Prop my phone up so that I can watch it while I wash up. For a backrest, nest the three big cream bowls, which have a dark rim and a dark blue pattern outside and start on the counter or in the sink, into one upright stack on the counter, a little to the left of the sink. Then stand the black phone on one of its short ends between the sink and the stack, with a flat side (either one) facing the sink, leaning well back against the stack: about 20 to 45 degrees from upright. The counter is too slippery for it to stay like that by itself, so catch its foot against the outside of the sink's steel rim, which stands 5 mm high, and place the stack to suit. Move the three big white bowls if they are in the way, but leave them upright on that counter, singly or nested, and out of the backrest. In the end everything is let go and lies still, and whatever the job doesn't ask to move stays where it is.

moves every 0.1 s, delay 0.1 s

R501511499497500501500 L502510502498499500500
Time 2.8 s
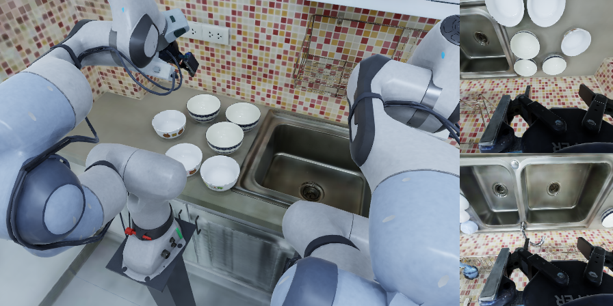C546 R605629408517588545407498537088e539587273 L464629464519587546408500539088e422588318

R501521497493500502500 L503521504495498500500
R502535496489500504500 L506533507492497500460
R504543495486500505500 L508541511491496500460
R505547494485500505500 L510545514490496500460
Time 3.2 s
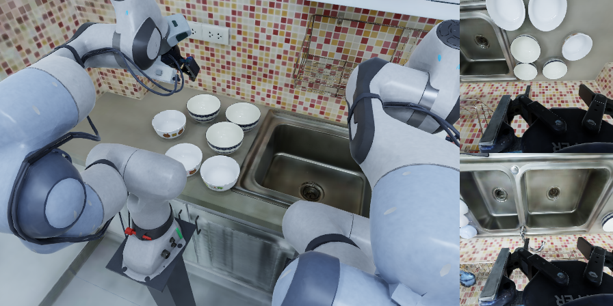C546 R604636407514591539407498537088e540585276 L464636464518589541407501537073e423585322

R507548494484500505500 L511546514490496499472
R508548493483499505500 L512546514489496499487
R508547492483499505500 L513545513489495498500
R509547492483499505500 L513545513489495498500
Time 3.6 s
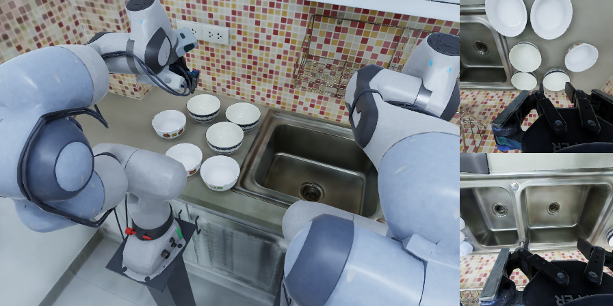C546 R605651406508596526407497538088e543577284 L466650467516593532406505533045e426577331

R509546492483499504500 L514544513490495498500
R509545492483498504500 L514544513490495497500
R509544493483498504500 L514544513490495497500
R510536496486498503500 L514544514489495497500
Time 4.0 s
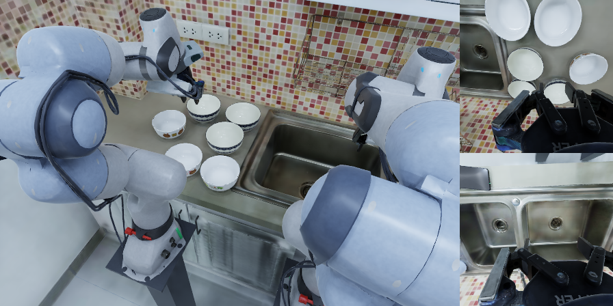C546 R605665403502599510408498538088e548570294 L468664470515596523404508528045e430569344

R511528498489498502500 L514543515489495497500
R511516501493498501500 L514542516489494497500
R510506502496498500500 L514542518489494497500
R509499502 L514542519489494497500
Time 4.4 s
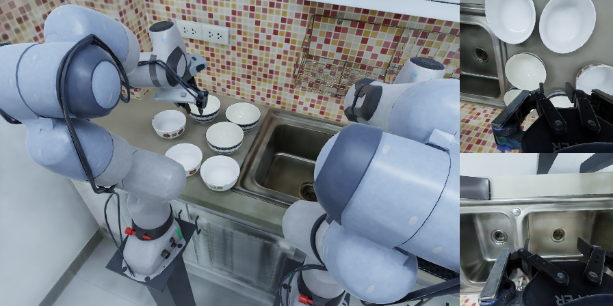C546 R605673402499600501407499538088e552566302 L471678471516598513404513523045e434563359

R508496502 L513540518490494497500
R507495501 L510530517493496498500
R506496500 L509526515494497498500
R505497500 L508520514495498497500
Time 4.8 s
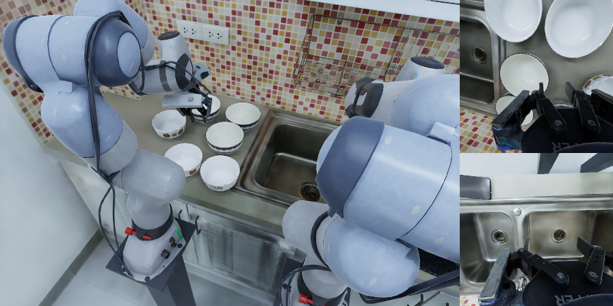C546 R606673403499600501407499537088e552565304 L473689474517598504403516516045e438561374

R503498500 L508517512496498497500
L507514512497499497500
L506512511498499498500
L506510510498500498500
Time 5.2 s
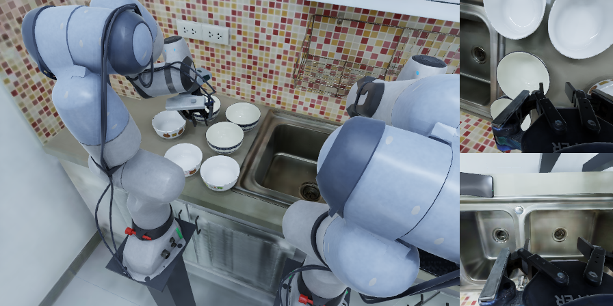C546 R607672403500600501407500536088e553565304 L474695475519598500403519512045e441561382

L506509509
L505508509499500498500
L505508509499500498500
L505507508
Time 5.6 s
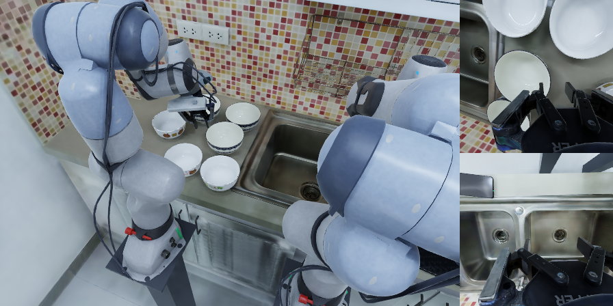C546 R607672403500600500407500536088e553565304 L474698476519598498403519511045e443561386

L504504508
L504502507
L504499507
L504498506
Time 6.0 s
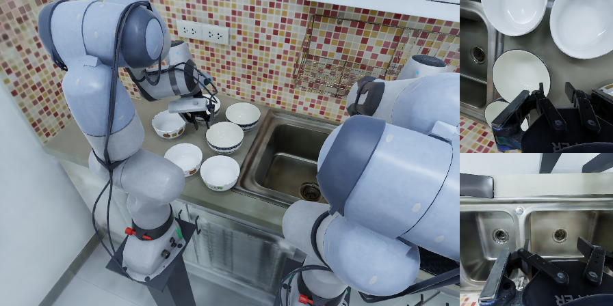C546 R607672403500600500407500536088e553565304 L475699477519598497402519511045e444562388

L504498506
L504498506
L503499505
L502500504
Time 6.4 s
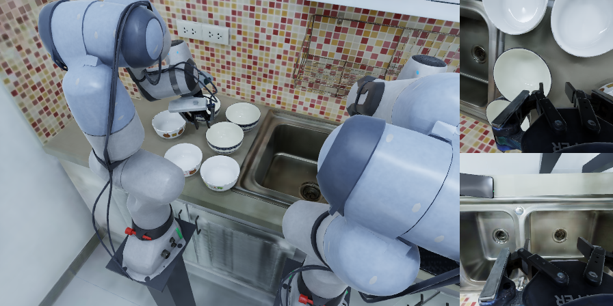C546 R607672403500600500407500536088e553565304 L475698478520598498403520511045e444562388

L501500502
hold
hold
hold
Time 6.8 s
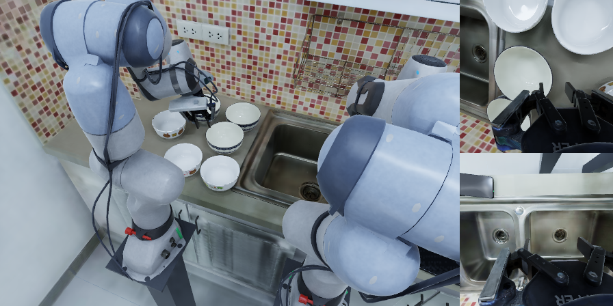C546 R607672403500600500407500536088e553565304 L476699478521598498403521512045e445562389

hold
R505506493499495500500 L501508499499499500500
R511511487498490501500 L502517499
R519519478496484501500 L503526499
R524525472495481502500 L505533498
R526529469494479502500 L504530498
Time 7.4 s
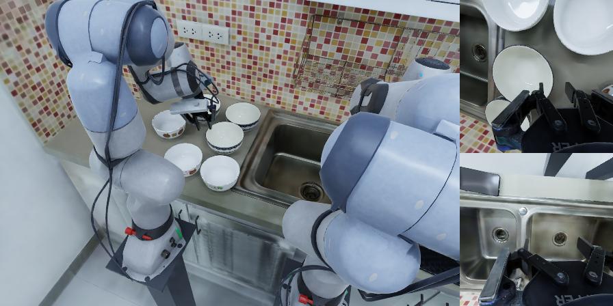C546 R612675398500600497403501523088e554565305 L477703478522598498403522510045e447563393

R526531469494478502500 L504525498
R526531470495478501500 L503515499
R526531471495478500500 L503506500
R526531471496478499500 L503500500
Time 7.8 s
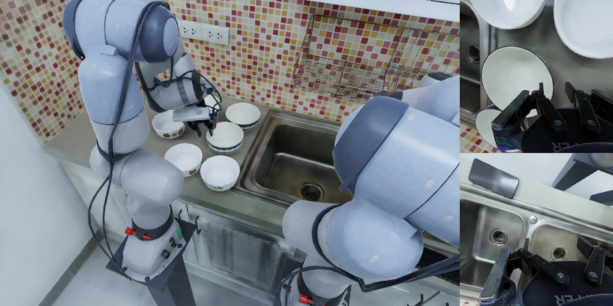C546 R620683389499599489400499501088e558564309 L477710478520598497403520510045e450564398

R526531471496477499500 L503498500
R525531471496477499500 L503498499500500499460
R525531471496477499500 L503498498500500499460
R525531471496477499500 L502499498500500500460
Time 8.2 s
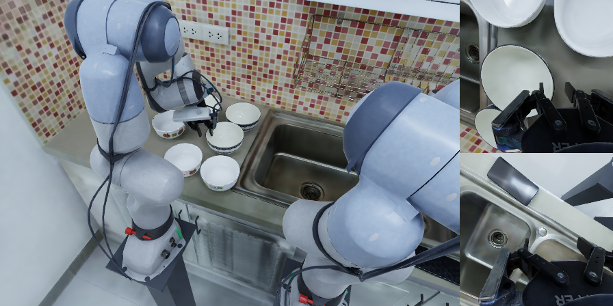C546 R628690380504598483403500477088e561563313 L477710478521598497403521510030e451564398

R524531471496477498500 L501499498500500500470
R524532471496477498500 L500499499500500500485
R523532472497477498500 L499499499
R522532472497477498500 L498499499
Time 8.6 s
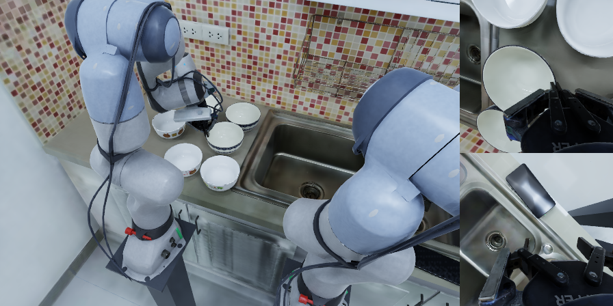C546 R637698372511597478411500455088e565562318 L478710478521598497403521511004e451564398

R522531472497477498500 L498499499
R521531472497478498500 L497489500
R520531472497478498500 L497480500
R520531472498477497500 L488475503
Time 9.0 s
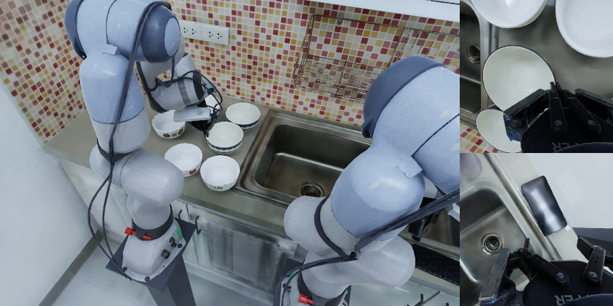C546 R645705363520595476424500435088e569562324 L477710478521598497403521511004e450564398

R517530475499479498500 L482471506
R510524481500484499500 L481474505
R507521485500487500500 L479480506
R506517489501488499500 L480487506
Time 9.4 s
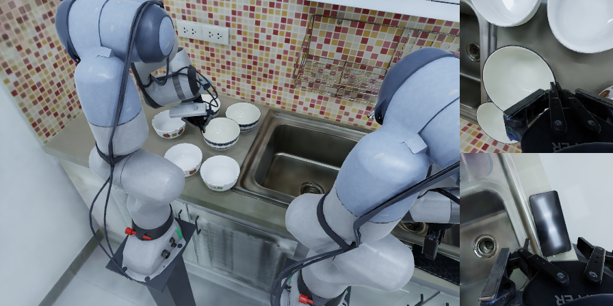C546 R651712355527594477437499422088e575562330 L473705480521598499403521510004e448563395

R508514491501489499500 L481492506
R507513492502491499500 L483494505
R505512494502494499500 L485495505
R503511497502495499500 L487495505499503501496
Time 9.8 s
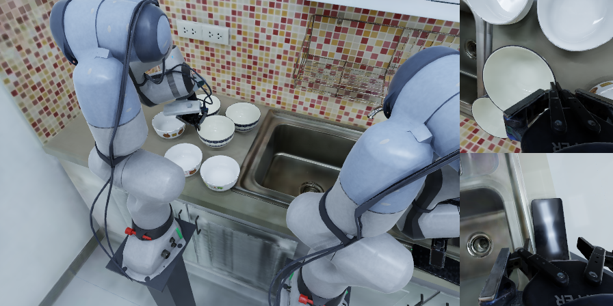C546 R655715352531593479447498415088e579563333 L468705482521598499403521509004e446563395

R502510498503497500500 L488496505499503501496
R501510499503497500500 L488496505498503501496
R501509498503497500500 L488497506498503501496
R500509498503498500500 L489497506498502501496
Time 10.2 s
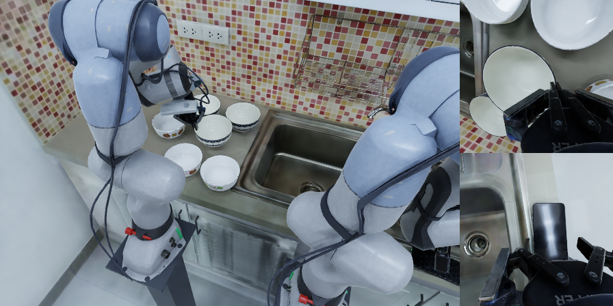C546 R657717350533592479453497412088e582564336 L466704482521598499403521509004e446563395

R497507500504500500500 L491498505498502501496
R496506502504501500500 L493498504498503501496
R494504504504502500500 L495498503498503501496
R494503504504502501500 L496498503498503501496
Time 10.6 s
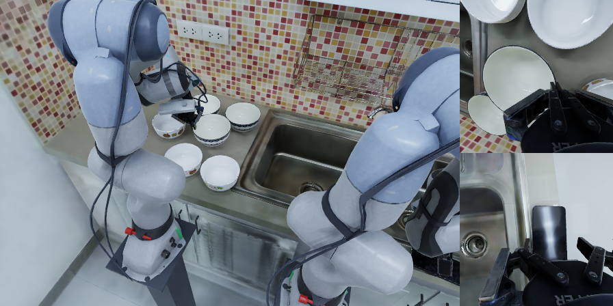C546 R658718349534592479454497411088e583565337 L465704483522598499403521509004e446563395

R493503505505502501500 L496498503498502501496
R493503505505502501500 L496498503
R493503503504502501500 L498499502
R494503501502502501500
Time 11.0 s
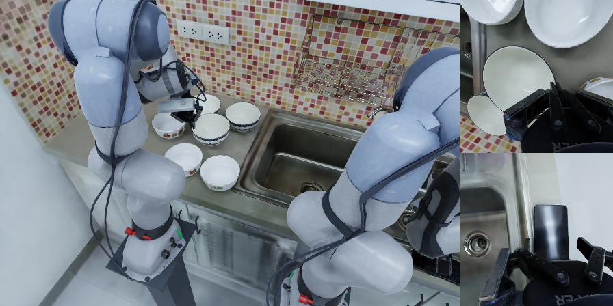C546 R657718350534592482454500411088e584565337 L463704484521598497403521510004e446563396

R495502500
R496501500 L502501499
R496500500 L502500499
R498500500
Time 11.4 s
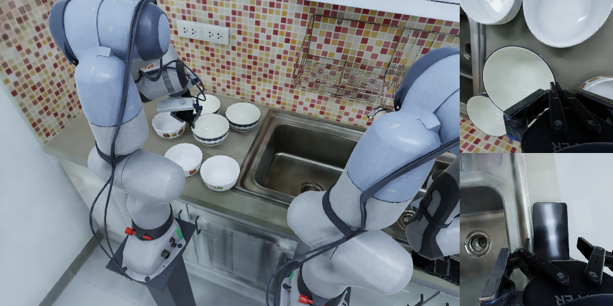C546 R656719350533593482453500412088e584565337 L464704484521598497403521511004e446563396

hold
hold
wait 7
R501504500503500499500 L501506502
R501509501507500498500 L502512503
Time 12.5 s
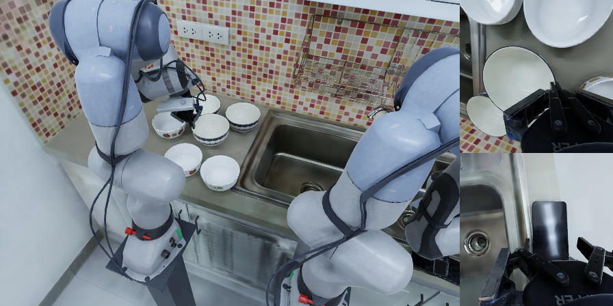C546 R656719350533593483452500412088e585565338 L464704484521598497403521511004e446564397

R502513499506500498500 L502516504501500501496
R506516496504500500500 L503519504
R509518496 L503518505
R510518499 L504517504
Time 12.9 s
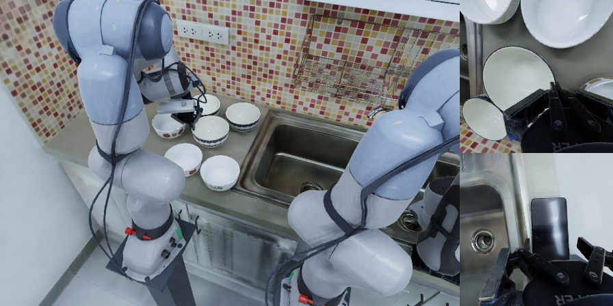C546 R655721350535593489451508413088e587566339 L463707483519598497402519511004e447564398

R509515500 L504512504501500499534
R507511502 L504508505501500498534
R506508502 L504505505501501498534
R505506502 L503505504501501498522
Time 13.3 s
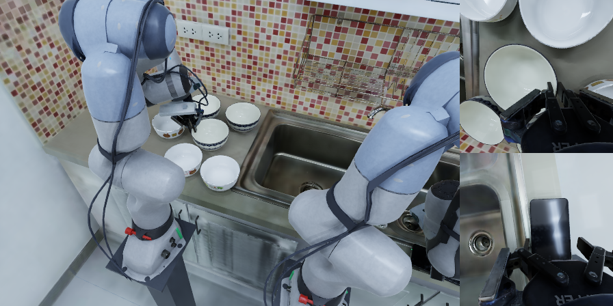C546 R656723349534593488451507413088e591568342 L464708484519598497402519510027e448565400

R504505502 L503506501501501499511
R504505502 L502507500
R504505501 L502507500
R503504501 L501507500
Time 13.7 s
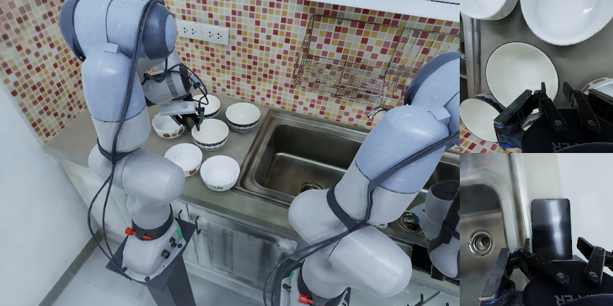C546 R657724350534593489452507412088e592569343 L464709484520598497403520511038e448565401

R502503500 L499505501
L498503501
hold
L499498501
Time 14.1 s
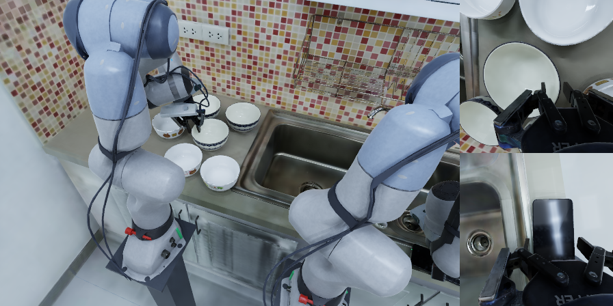C546 R658725350534593488453506412088e593569344 L465711484519598497403519511038e449565402

R499498500 L497487501
R499498500 L495476501
R499498500 L499465505500503499500
R499498500 L502457507499506499500
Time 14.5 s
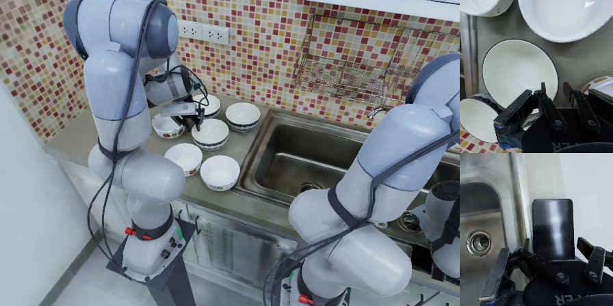C546 R658725350534593488453506412088e593570345 L464708486520598499403520512038e449565401

R499498500 L512462513499511500507
R499498500 L520472519498514501507
R499498500 L526485524498517501507
R499498500 L530495527498519502500
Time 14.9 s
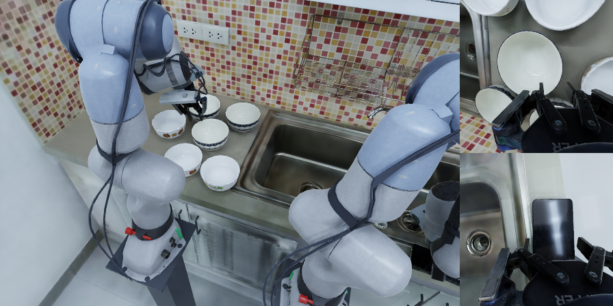C546 R658725350534593488453506412088e593570345 L469698492522598497405522523045e448565400

R499498500 L531502530498521503500
R499498500 L531506532497521503500
R499498501 L532506533497521503500
R499498501 L531504535497520503500
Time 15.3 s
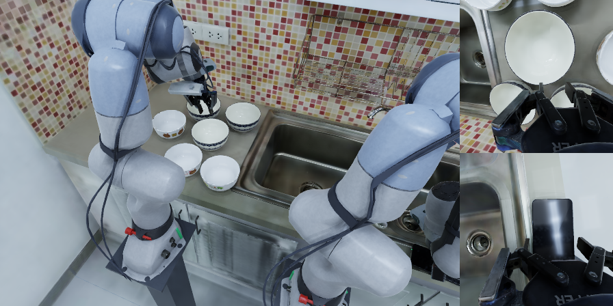C546 R658725350534593488453506412088e593569344 L479698501521598494411522541045e453568407

R499498500 L531503535498520503500
L530502535498520503500
L529502534498520504500
L526501532498519504500
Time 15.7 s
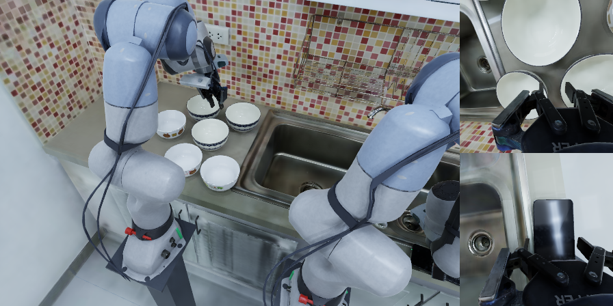C546 R658724350534593489453507412088e593569344 L490699511520597490421522557045e458573416

L518501525498515505500
L513501522498513505500
L509501518498512505500
L507500515498511505500
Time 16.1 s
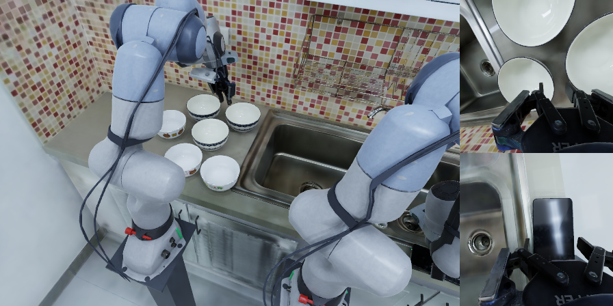C546 R657724350534593489453507412088e593569344 L498699518519597487429523567045e462579423

L506499513498510505500
L504499511499508505500
L502499510499507505500
L500499508499506505500
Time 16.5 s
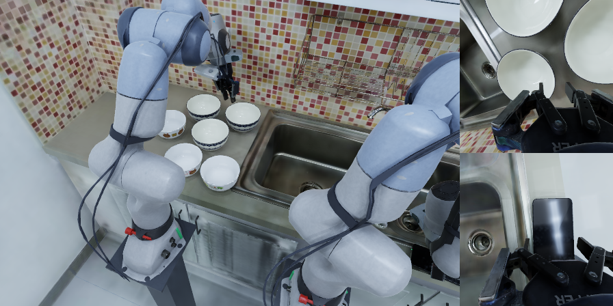C546 R657724350534593489453507412088e593569344 L501699522518597486435522572045e464582426

L499499507498506505500
L499499507498506505500
L498499506498506505500
L496499504499504505500
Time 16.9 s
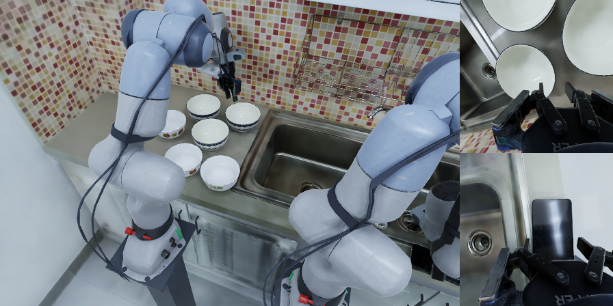C546 R657724350534593488453506412088e593569344 L504699524518597485438523575045e465584428

L494499502499503505500
L492499500499502505500
L492499500499502505500
L491498500499502505500
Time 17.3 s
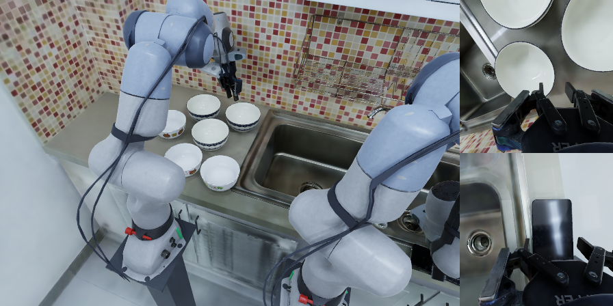C546 R657724350534593488453506412088e593569344 L504700524517597485439522576045e465585429

L493498500499501504500
L496499500499500503500
L497500500
hold
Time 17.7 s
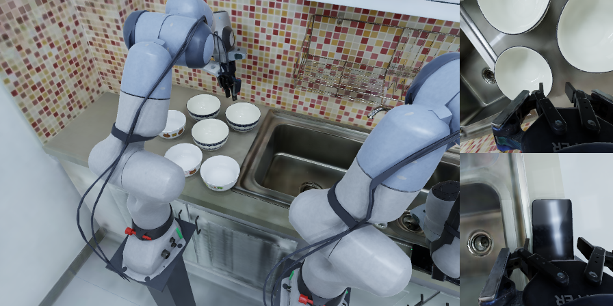C546 R657724350534593488453506412088e593569344 L502699524513598484440521577045e465585429

hold
hold
hold
hold
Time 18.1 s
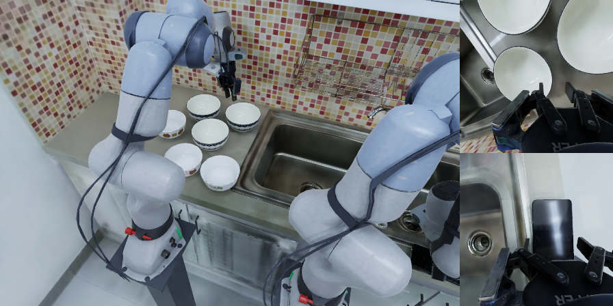C546 R657724350534593488453506412088e593569344 L502699524513598484439521576045e465585429

hold
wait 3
R500500501500500500460
R500500501500500500460
R500500501500500500460
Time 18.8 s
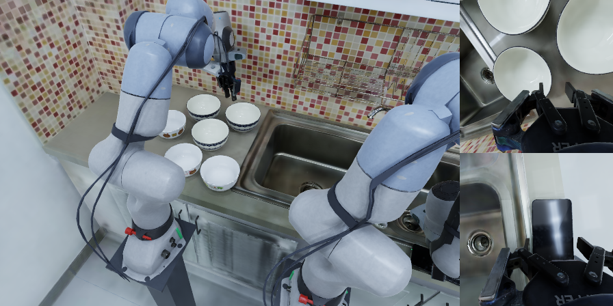C546 R657724350534593488453506412074e593569344 L502699524513598484439521576045e465585429

R500500501500500500460
R500500501500500500460
R500500501500500499460
hold
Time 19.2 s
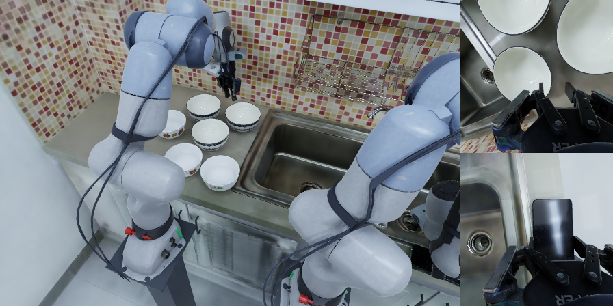C546 R657724350534593488453506412074e592569344 L502699524513598484439521576045e465585429

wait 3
R500489501 L501508499
R499478501 L502516498
R493469510501500504490 L503526497
R485462518502500507490 L504534496
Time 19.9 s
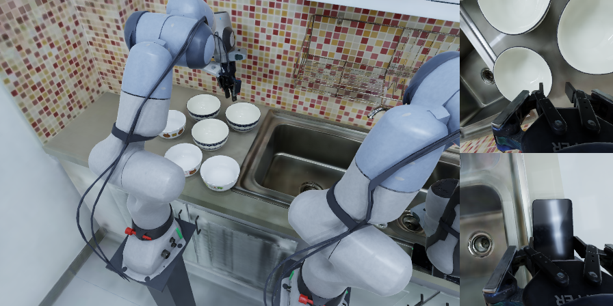C546 R658722350534593487452505413074e589567341 L502701524512598483439521576045e466586430

R475465528504500511490e446480448 L504533497
R467469535505500513490e450485452 L505528497
R462474540506499514490e458490458 L504518498
R462478543506498513490 L504510499
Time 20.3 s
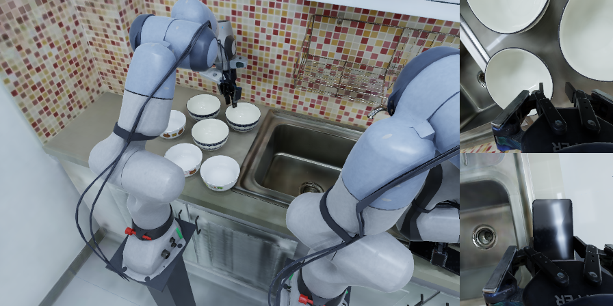C546 R651714358523596487450501414074e578563331 L502709523511598482439520576045e467588432

R466481541506498510490 L504505499501499497500
R470483539506498509490 L504503499501499497500
R473484538506498508490 L504503499501499497460
R474484539507498507490 L504503499501499497460
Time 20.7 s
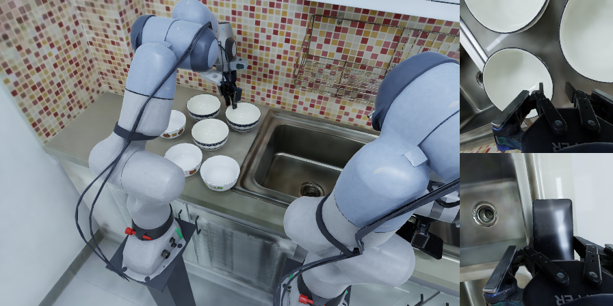C546 R638711369513599491451498413074e571562324 L502709523510598482439520576045e467589432

R474484540507498507490 L504503499501499497460
R474484540507498507490 L503503498501499497470
R474483540507498507490 L502502498500500498485
R474483541507498507490 L500500498500500499495
